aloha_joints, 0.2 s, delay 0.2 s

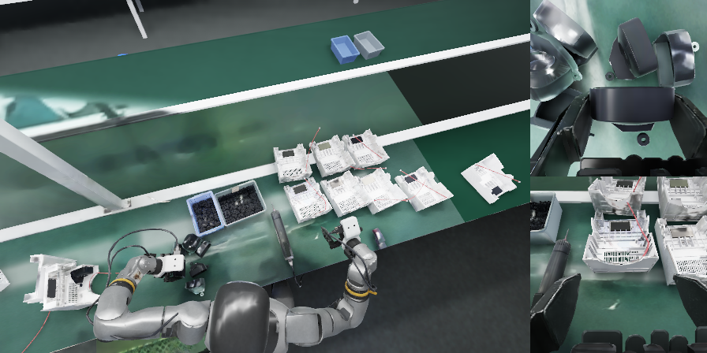R joints -13 -50 -31 -20 17 72 59, 299 -266 173, 71 34 -61, 40 -92 -4, 82. L joints 126 98 84 -7 -38 -22 -49, 131 263 72, 7 -46 -88, -98 -18 2, 58. Camera 67 -24 1031, 42 1 -91, 7 -100 2
[2.205, 1.704, 1.460, -0.124, -0.666, -0.387, -0.854, 0.71, -0.235, -0.878, -0.537, -0.355, 0.304, 1.260, 1.023, 1.00]

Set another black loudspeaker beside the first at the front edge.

[2.186, 1.666, 1.498, -0.159, -0.695, -0.369, -0.892, 0.22, -0.235, -0.878, -0.537, -0.355, 0.304, 1.260, 1.023, 1.00]
